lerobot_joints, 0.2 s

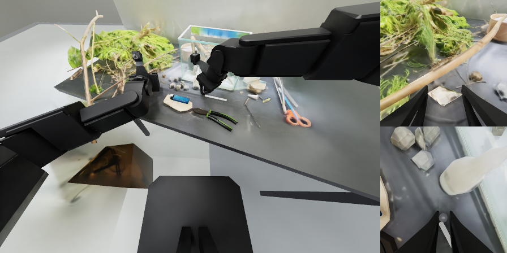R joints -87 26 99 -101 -90 -30 61, 578 -32 16, 22 22 -95, 71 -70 0, 15. L joints 48 -38 -68 107 50 66 -31, 660 212 18, 92 7 -39, 8 -100 0, 51. Torso joints 180. Base. Camera 221 24 326, 51 1 -86, 1 -100 0
{"right_j1.pos": -86.6, "right_j2.pos": 25.9, "right_j3.pos": 98.8, "right_j4.pos": -101.1, "right_j5.pos": -90.2, "right_j6.pos": -29.9, "right_j7.pos": 60.7, "right_grip.pos": 15, "left_j1.pos": 48.4, "left_j2.pos": -38.1, "left_j3.pos": -68.1, "left_j4.pos": 107.3, "left_j5.pos": 50.5, "left_j6.pos": 66.4, "left_j7.pos": -31.2, "left_grip.pos": 51, "t1.pos": 179.9, "forward.pos": 0.0, "left.pos": 0.0, "turn_left.pos": 0.0}

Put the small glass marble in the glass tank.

{"right_j1.pos": -86.8, "right_j2.pos": 25.9, "right_j3.pos": 98.7, "right_j4.pos": -101.2, "right_j5.pos": -90.3, "right_j6.pos": -30.2, "right_j7.pos": 61.2, "right_grip.pos": 7, "left_j1.pos": 48.5, "left_j2.pos": -38.1, "left_j3.pos": -68.1, "left_j4.pos": 108.0, "left_j5.pos": 50.3, "left_j6.pos": 68.0, "left_j7.pos": -32.5, "left_grip.pos": 45, "t1.pos": 179.9, "forward.pos": 0.0, "left.pos": 0.0, "turn_left.pos": 0.0}
